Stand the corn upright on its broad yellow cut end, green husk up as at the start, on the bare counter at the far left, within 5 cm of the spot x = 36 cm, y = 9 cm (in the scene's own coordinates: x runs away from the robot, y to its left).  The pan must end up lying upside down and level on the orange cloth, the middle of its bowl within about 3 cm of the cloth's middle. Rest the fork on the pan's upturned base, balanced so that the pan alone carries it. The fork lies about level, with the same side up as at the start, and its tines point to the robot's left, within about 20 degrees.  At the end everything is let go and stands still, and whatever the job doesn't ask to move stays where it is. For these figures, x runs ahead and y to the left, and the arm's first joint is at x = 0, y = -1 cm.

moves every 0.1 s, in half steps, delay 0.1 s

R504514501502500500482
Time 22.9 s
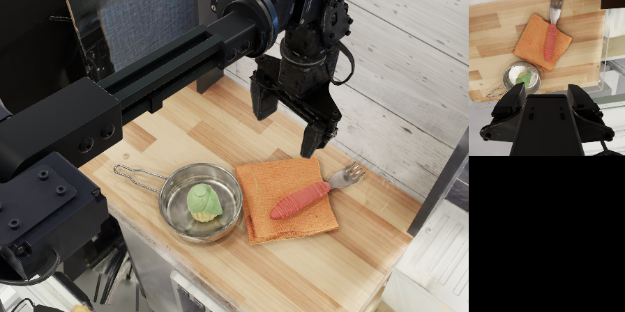C557 R513612331496600491433504574056

R510528500502502498482
R517548503503502495490
R518570500504504497500
R514556499
R516552497504504499500
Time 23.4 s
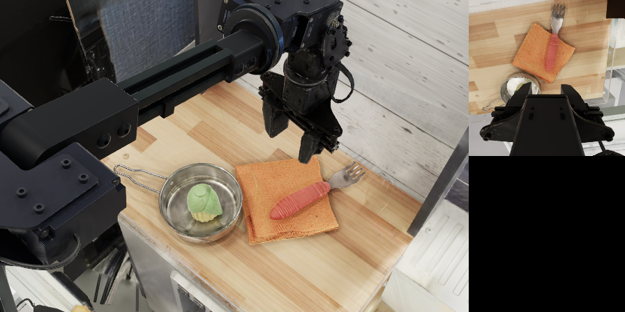C557 R515621333498600494433504574039

R518552498505504497500
R515550495502506500500
R513542495502504500500
R509526496
R509520494
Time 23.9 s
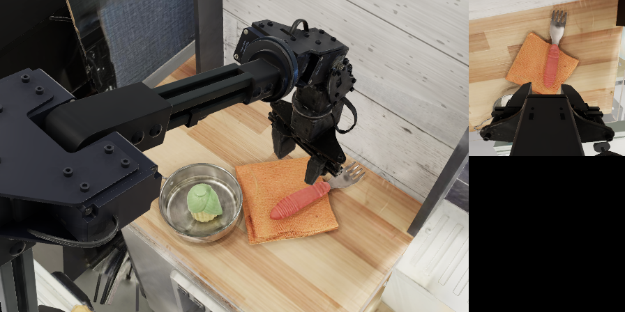C557 R518632334498600497434502576039

R509522496504504497500
R509522496
R509520494
R509518496
R507518496
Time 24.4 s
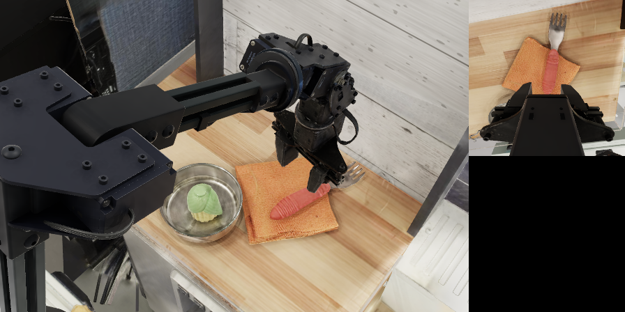C557 R519636334499600498435501576039

R507518496504502497500
R507514496
R507508493
R505504495
R505502495
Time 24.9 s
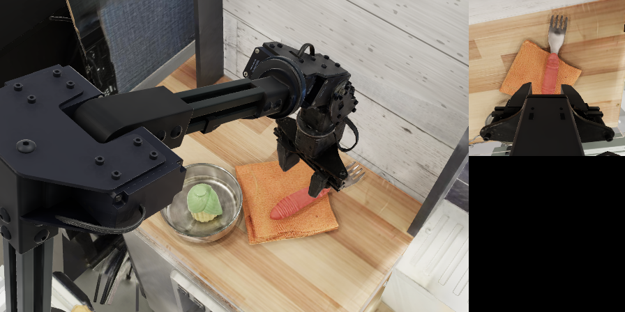C557 R519638335499600499435500576039

R505502495
R505502495
R504502497
hold
hold
hold
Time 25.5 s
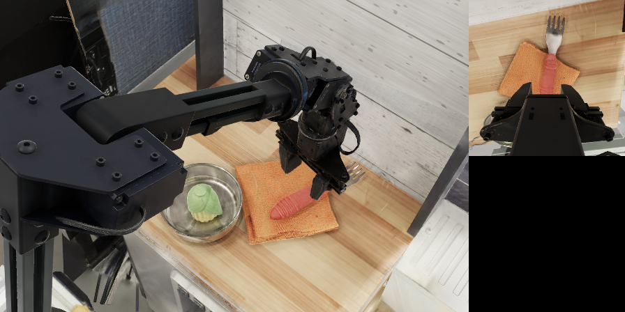C557 R520639334500600499436500576039

R498514500500510500500
R497528505500516500500
R495546503498514500500
R493560504498512502500
R492546502498506502491
R494528499498502502491
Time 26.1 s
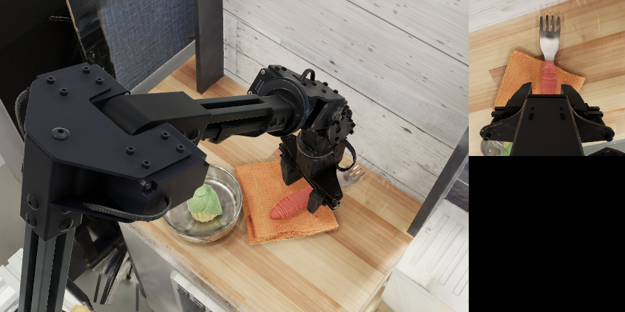C557 R520648334500600500444501583037

R496510503498500500466
R498504502498500500470
R498504500498498500481
R498502502500500500481
R498502502500500500481
R497478496
R494454493
R494432489
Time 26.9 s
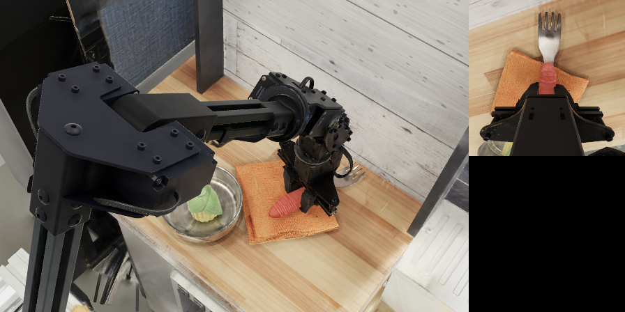C557 R519648334499600499445500584021

R494418489
R499444494
R502476500
R500492500
R500494498
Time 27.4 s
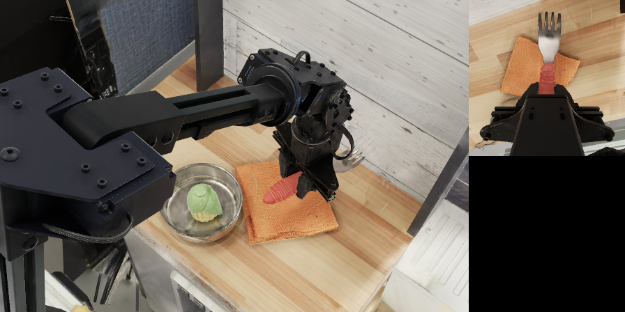C557 R518638333499600500445500583021

R500494498
R500494498
R500496500
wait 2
R499498496500494500490
R499498494500490500490
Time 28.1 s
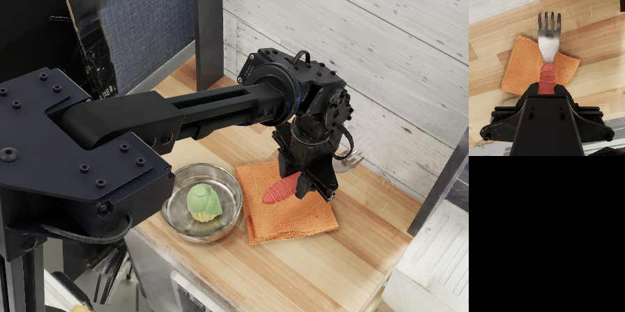C557 R518638333498600499445500583021

R498498490500486500490
R498500488500482500490
R496500480500472500490
R495500476500464500490
R497500476500464500490
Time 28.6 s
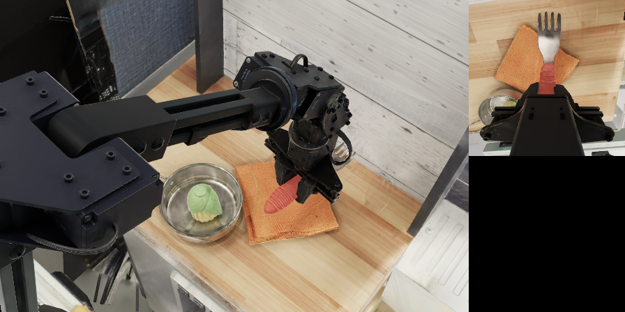C557 R516637329498600498427500568021

R497500476502464498490
R499500476502462498490
R498498478502462498490
R500500478504464497490
R498500478502464500490
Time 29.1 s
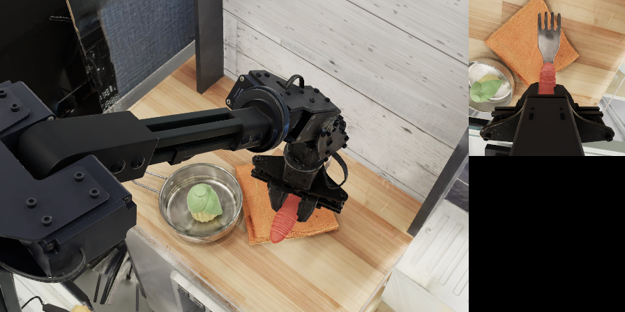C557 R515637323498600498409499541021

R498500478502464500490
R498500480502464498490
R498500480502464498490
R498500480502462500490
R498500478504464499490
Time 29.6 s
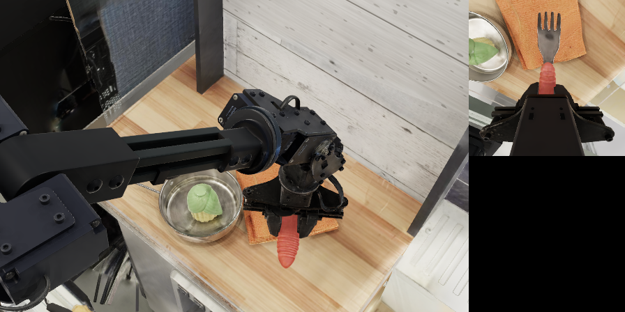C557 R514637317499600497400499501021

R498500478504466499490
R498500478502466500490
R498500480502464498490
R498500478504464497490
R496502478504464499490
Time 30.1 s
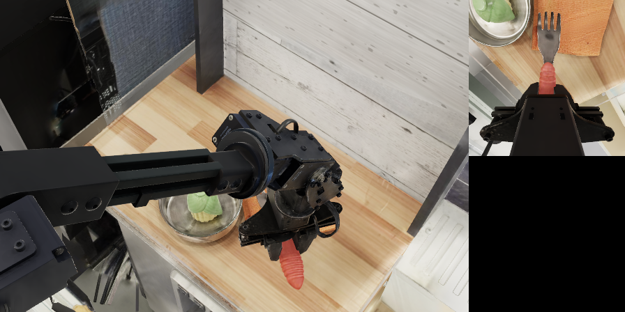C557 R513637312499600497405498470021

R498504478502466500490
R498506478502464500490
R497520476504464497490
R497534476504466497490
R497540484502482500490
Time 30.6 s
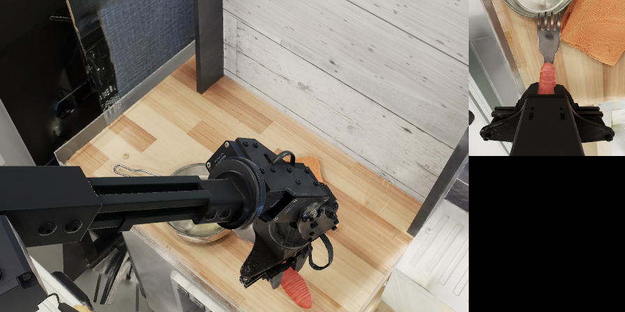C557 R512639306500600499422499438021

R499538494
R500534500
R500530500
R500526500
R498524498
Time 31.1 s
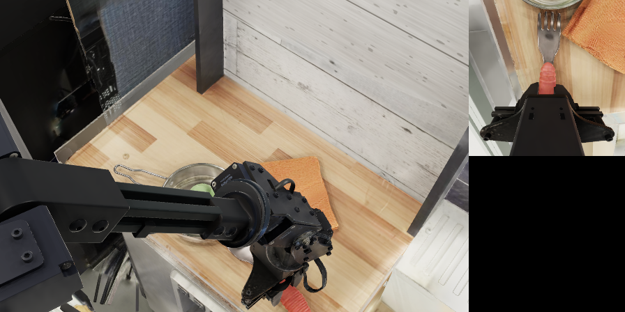C557 R512646305501600500425500434021

R498518498
R500516500
R500518500
R500520500
R500512500500500500515
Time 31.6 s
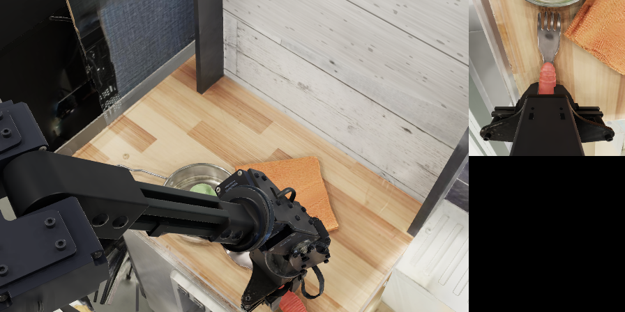C557 R512650304501600500425500434021

R500506500500500500515
R500506500500500500512
R500504500
R500504500
R500504500
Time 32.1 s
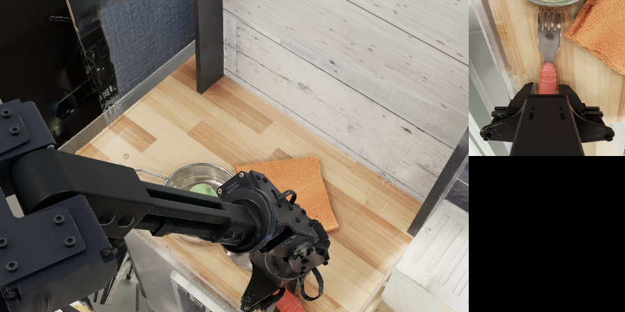C557 R512650304500600500425500434034

R500504500
hold
hold
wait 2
R497474505
R493450507
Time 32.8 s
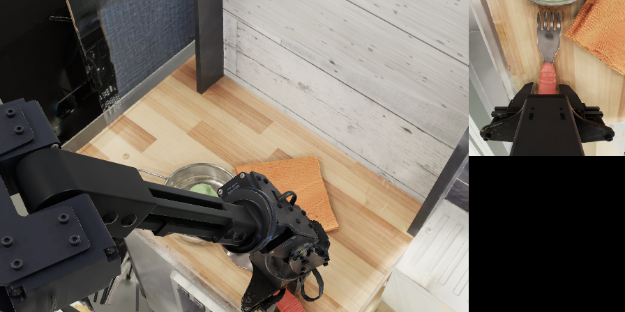C557 R512650304500600500425500434034

R483426526500508500500
R472412544502516498500
R465438560501516496515
R460468565501518494515
R460486553500514498508
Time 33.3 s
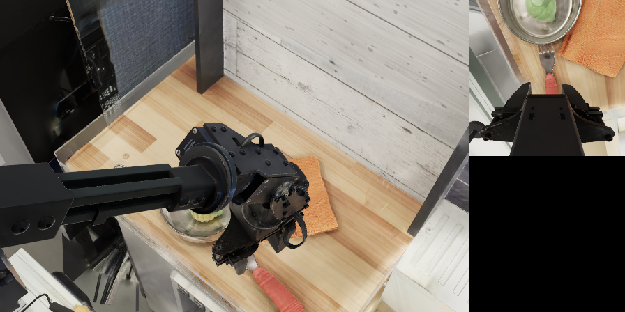C557 R504637314498600500413499451048

R461490551500512498500
R465492548498516498500
R466494546498512498500
R472496534498508500500
R479496527498506500500
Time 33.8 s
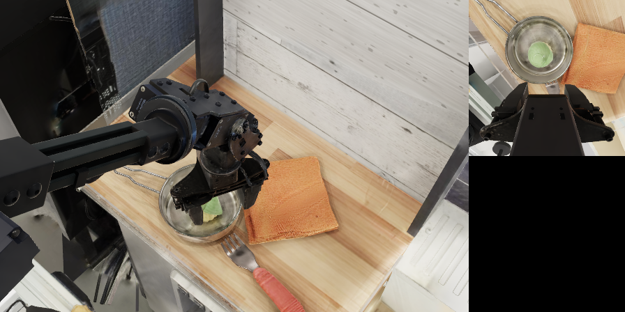C557 R496635324499600501407500464048

R484496522498506500500
R486496519498504500500
R487496517498504498500
R491496514498504498500
R490496512498502498500
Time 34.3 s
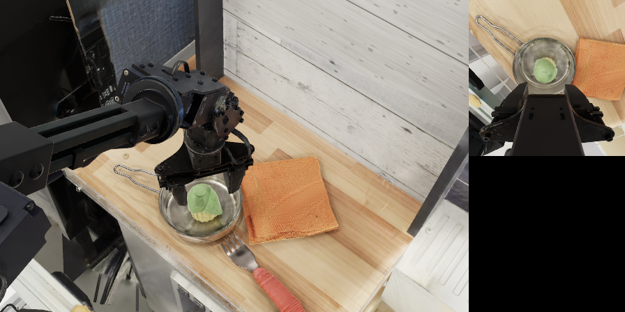C557 R492635328499600501404499471048

R490496512498502498500
R490496512498502498500
R495496507
R499496504
R500496502
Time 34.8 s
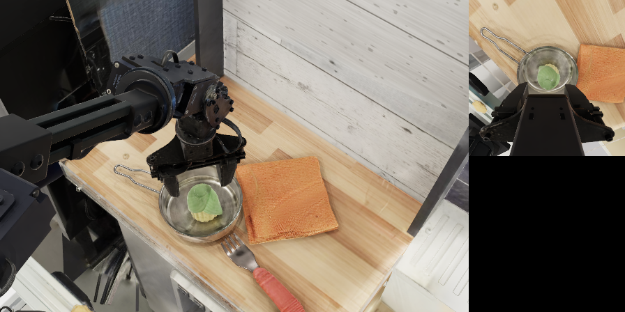C557 R490635330499600500403499474048

R500496502
R500496502
R500496502
hold
hold
hold
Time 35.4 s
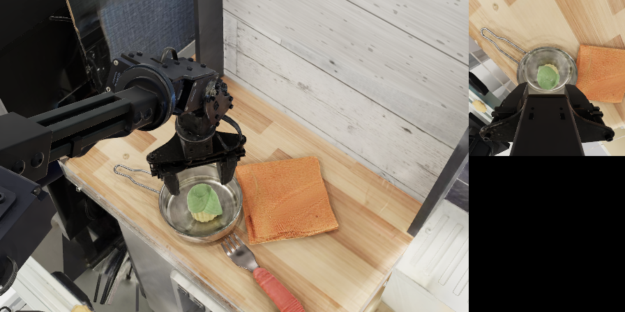C557 R491635331499600500404499474048

hold
R500522498
R500544498
R500558498
R499564494
R497546495500500502492
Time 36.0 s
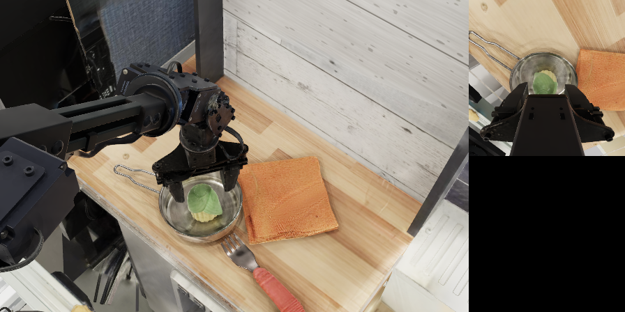C557 R491642332501600500404501474048

R497528496500500502492
R500512498500500502460
R498508498500502502460
R498504498502502502469
R500504498502502502470
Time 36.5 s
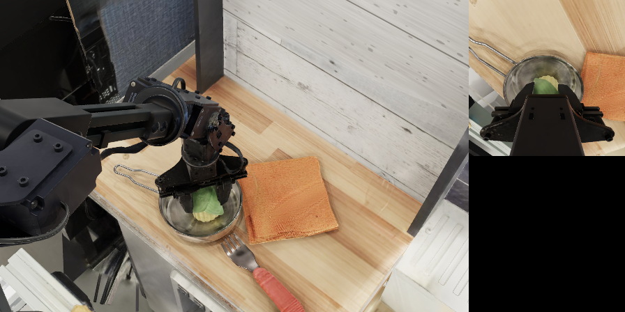C557 R491646331501600499404501472031

R500504498502502502471
hold
R498480498
R498456498
R498438500
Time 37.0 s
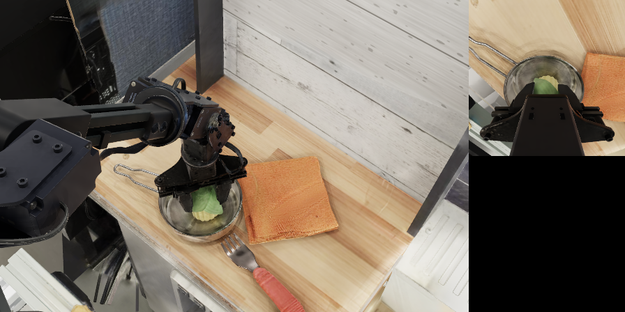C557 R491645331500600499404500472031

R501422506
R503448505
R503476505
R502490502
R502494500
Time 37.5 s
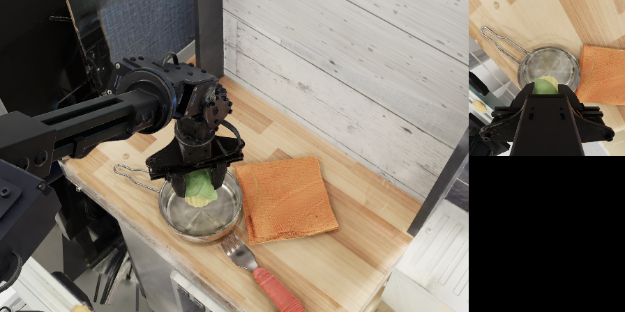C557 R490636330498600499404498473031

R502494500
R502494500
R502494502
R502496502
hold
hold
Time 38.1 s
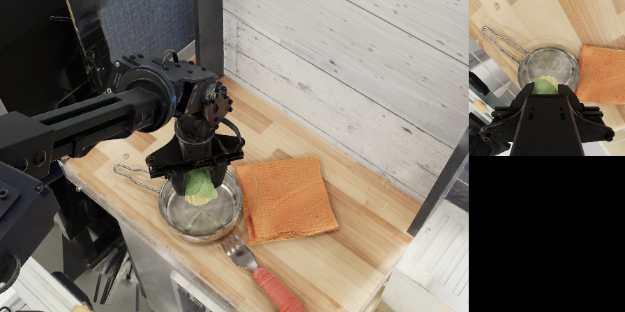C557 R490635331498600499404498473031

hold
R505500513500494498490
R510500527500488498490
R518502549498476500490
R521508563496468501490
R514510548498478500490
R514510546498476500490
